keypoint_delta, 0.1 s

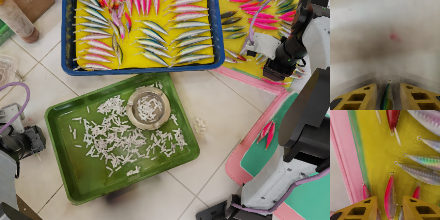R 292 740 296, -6 100 2, 44 1 90, 26. L -357 762 104, -13 94 31, 92 0 40, 24. Camera 768, 0 97 23, 100 0 0

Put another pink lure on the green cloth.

R499509500497500497502500505 L501503499498500496506500500
